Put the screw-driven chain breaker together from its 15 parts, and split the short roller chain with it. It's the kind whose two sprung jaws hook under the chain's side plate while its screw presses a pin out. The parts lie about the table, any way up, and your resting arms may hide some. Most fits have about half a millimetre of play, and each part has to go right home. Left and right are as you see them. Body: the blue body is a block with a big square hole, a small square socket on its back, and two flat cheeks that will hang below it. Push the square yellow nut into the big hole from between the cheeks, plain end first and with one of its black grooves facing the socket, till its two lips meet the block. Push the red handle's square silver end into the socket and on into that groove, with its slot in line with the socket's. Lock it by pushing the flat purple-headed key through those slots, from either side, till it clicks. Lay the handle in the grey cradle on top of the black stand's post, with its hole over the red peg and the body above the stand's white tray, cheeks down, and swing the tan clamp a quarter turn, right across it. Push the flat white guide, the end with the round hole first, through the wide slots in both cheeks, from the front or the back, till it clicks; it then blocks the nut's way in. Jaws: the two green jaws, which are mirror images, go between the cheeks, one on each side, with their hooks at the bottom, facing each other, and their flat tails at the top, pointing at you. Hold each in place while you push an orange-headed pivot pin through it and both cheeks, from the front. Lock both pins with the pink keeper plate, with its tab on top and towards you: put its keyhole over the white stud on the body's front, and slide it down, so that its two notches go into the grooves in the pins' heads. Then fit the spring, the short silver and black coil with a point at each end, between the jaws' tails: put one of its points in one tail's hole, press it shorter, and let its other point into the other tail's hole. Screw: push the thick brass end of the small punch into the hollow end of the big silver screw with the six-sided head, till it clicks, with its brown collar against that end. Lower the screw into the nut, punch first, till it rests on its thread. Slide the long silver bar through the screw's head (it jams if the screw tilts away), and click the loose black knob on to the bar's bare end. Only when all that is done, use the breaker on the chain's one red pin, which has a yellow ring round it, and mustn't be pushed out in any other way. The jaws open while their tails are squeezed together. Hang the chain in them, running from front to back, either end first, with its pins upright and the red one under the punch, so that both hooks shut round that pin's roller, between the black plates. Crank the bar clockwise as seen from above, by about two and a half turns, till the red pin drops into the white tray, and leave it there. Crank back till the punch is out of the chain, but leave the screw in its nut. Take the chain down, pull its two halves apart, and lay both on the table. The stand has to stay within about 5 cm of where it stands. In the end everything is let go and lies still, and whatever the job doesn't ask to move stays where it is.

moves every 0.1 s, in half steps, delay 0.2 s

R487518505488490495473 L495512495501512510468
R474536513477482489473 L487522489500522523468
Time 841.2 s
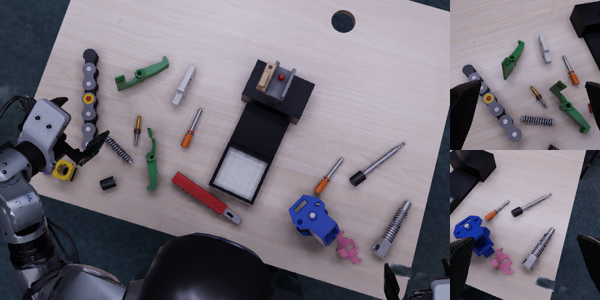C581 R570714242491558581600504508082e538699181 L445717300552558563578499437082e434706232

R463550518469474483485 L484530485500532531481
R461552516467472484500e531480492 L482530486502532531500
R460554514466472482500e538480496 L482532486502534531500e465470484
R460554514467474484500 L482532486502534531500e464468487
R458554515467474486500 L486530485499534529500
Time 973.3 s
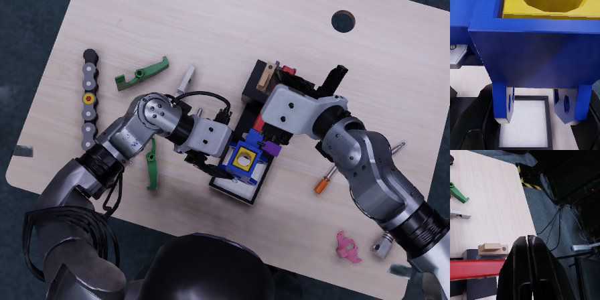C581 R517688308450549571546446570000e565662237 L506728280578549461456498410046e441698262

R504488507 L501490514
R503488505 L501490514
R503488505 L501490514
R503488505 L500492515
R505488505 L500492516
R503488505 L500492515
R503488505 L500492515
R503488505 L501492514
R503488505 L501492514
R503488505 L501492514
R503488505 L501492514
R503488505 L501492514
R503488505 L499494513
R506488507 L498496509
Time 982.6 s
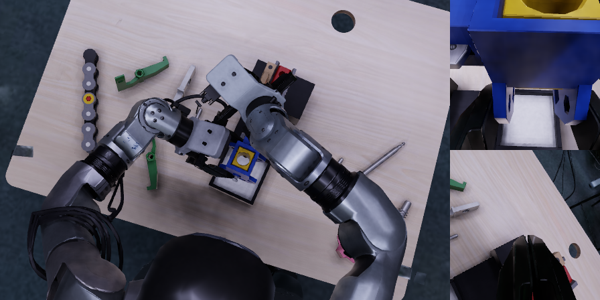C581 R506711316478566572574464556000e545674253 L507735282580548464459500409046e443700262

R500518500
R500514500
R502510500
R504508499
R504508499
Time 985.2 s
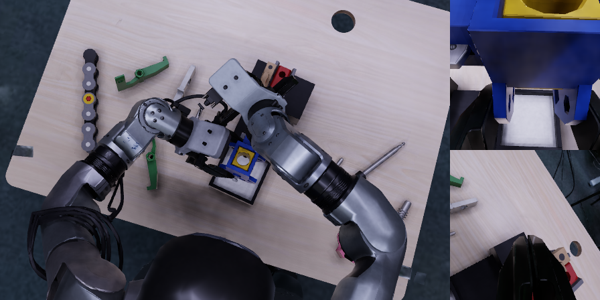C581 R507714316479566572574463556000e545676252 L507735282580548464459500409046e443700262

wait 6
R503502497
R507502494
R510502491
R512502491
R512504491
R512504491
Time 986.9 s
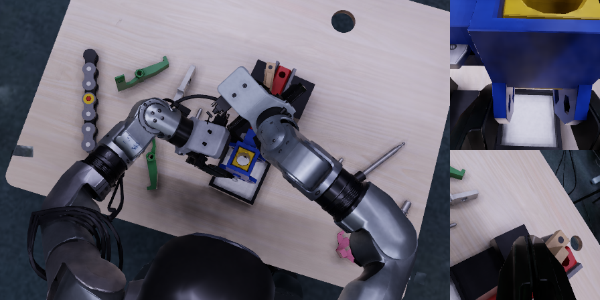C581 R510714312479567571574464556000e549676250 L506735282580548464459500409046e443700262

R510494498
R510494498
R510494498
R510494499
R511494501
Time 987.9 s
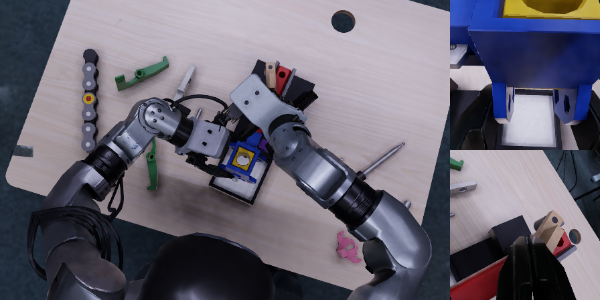C581 R514715310478568570574464557000e553676247 L506735282580548464459500409046e443700262

R516494506
R520494507506502499500
R521494509506502499500
R523494511505504497500
R526494512505504495500
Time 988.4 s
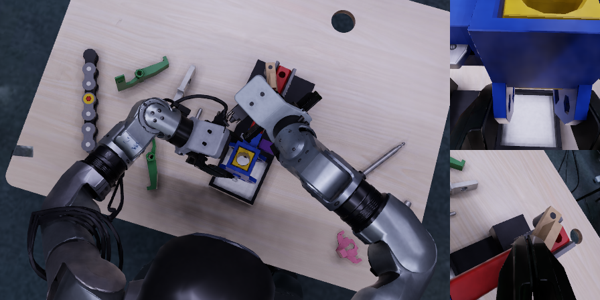C581 R515715309476567570574466558000e554676246 L506735282580548464459500409046e443700262

R528494513505506495500
R531494515505506495500
R531494515505506495500
R531494515505506495500
R534494518507508494500
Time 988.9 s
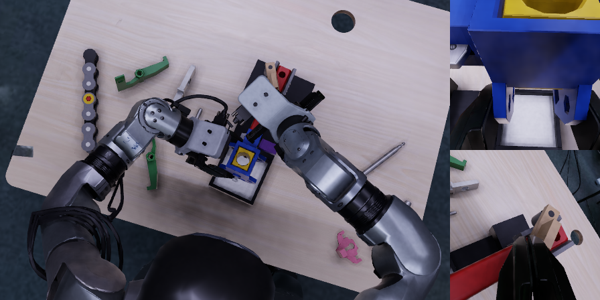C581 R516715309475567569573466559000e555675245 L506735282580548464459500409046e443700262

R534492520507508494500
R535492522507508494500
R530492521507506496500
R526490520507504496500
R521488519505504497500
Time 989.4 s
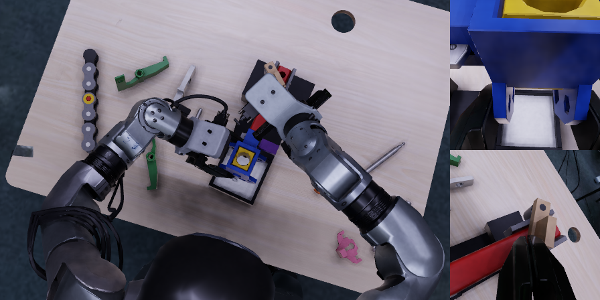C581 R519715310476568570574466559000e556675245 L507735282580548464459500409046e443700262

R521490519505504497500
R521488519505504497500
R518488520507504496500
R518488520507504496500
R518488520507504496500
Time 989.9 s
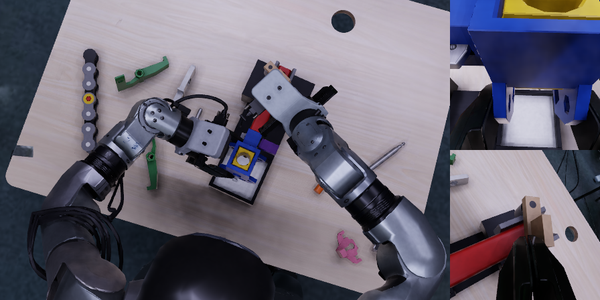C581 R521715312476568569574466559000e556674245 L507735282580548464459500409046e443700262

R515488517507504496500
R512488515505504497500
R512488514505504497500
R512488514505504497500
R511488512507504496500
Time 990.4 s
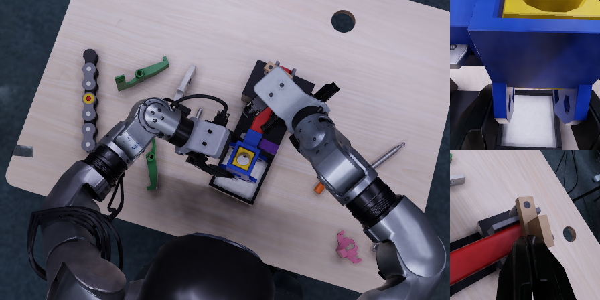C581 R522715313476568570574466558000e556674245 L507735282580548464459500409046e443700262

R511488512507504496500
R511488512507504496500
R514490513505504497500
R512490514505504497500
R514490513505504497500
R511488512505504497500
R511488512507504496500
R511488512505504497500
R511488512505504497500
R513490511505504497500
R511488512505504497500
R511490512505504497500
R513490511505504497500
R511488512505504497500
R511488512506504499500
R513490511505504497500
R511490512505504497500
R511490512505504497500
R513490511505504497500
R511488512506504499500
R511488512506504499500
R508488508507504496500
R506488507507504496500
R503488503505504497500
R500490500504504499500
R498492499
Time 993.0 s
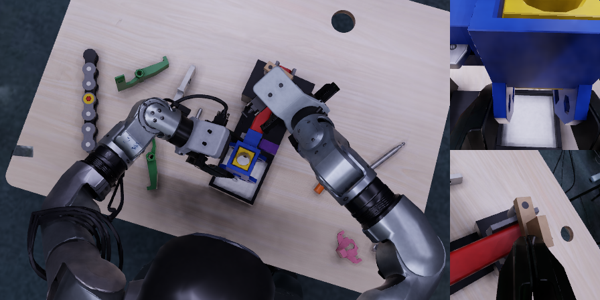C581 R522715313478567571574464557000e556674245 L507735282580548464459500409046e443700262

R495492495
R495494495
R496494499
R503494505
R506494509
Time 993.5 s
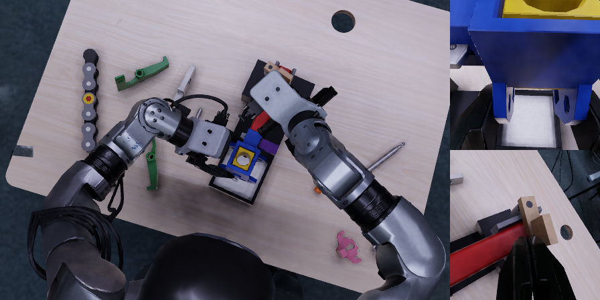C581 R521715311479567571574463556000e556674245 L507735282580548464459500409046e443700262

R511494512
R511492512
R512492514
R512492514
R513492517
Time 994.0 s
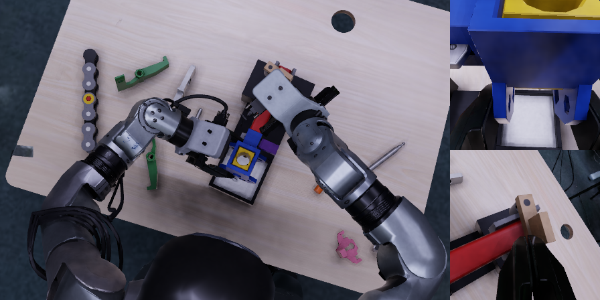C581 R522715312479567571574464556000e556674245 L507735282580548464459500409046e443700262

R510492514
R510492516506502499500
R511490518508502498500
R508490516506502499500
R510488514505502497500
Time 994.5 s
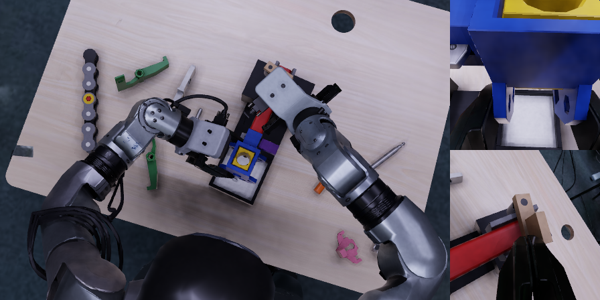C581 R523715312477568570574465557000e556674245 L507735282580548464459500409046e443700262

R509488512505504497500
R509488512507504496500
R510488514507504496500
R512488514505504497500
R512488514506504499500
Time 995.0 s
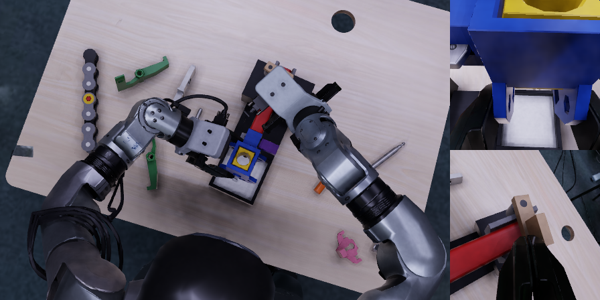C581 R523715313477568570574465558000e556674245 L507735282580548464459500409046e443700262

R509488512506502499500
R509488512506502499500
R509488512507502496500
R509488512507504496500
R511488512507504496500
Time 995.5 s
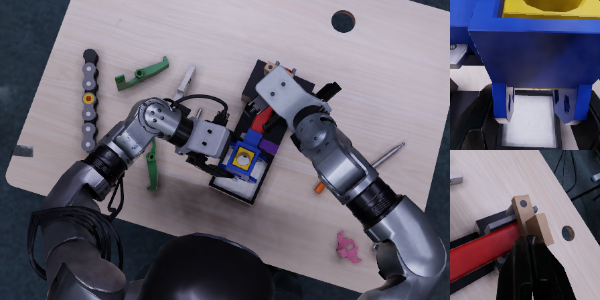C581 R523715313477568570574465558000e556674245 L507735282580548464459500409046e443700262

R511488512505504497500
R511488512506504499500
R511488512506504499500
R509488512506504499500
R511488512505504497500
R511488512505504497500
R511488512506504499500
R511488512506504499500
R509488512506504499500
R511488512505504497500
R511488512505504497500
R511488512506504499500
R511488512506504499500
R511488512506504499500
R511488512506504499500
R508488508505504497500
R503488505505504497500
R500490502505504497500
R496490499
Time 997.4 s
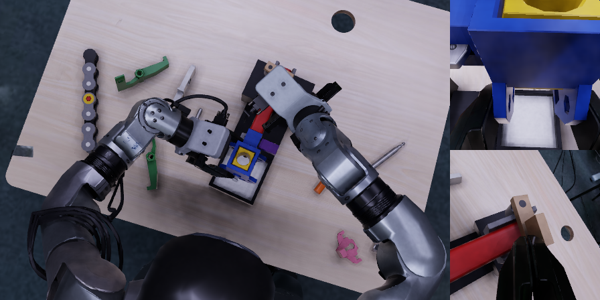C581 R523715313478567571574465557000e556674245 L507735282580548464459500409046e443700262

R493492496
R490494494
R487498491
R492504494
R498504499
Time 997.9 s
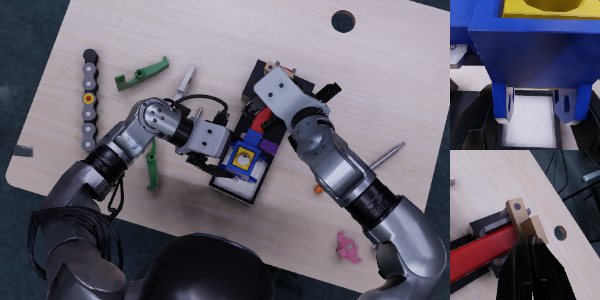C581 R523713313481565573575461554000e556674245 L507735282580548464459500409046e443700262

R502504501
R505502505
R506502507
R506502507
R504500509
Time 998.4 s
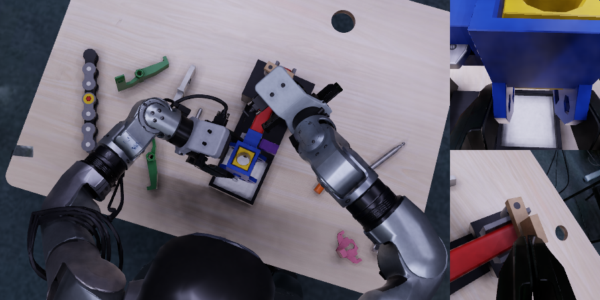C581 R523714313480566573575463555000e557674245 L507735282580548464459500409046e443700262

R505498511
R506498509
R506496509
R506496507
R505496505
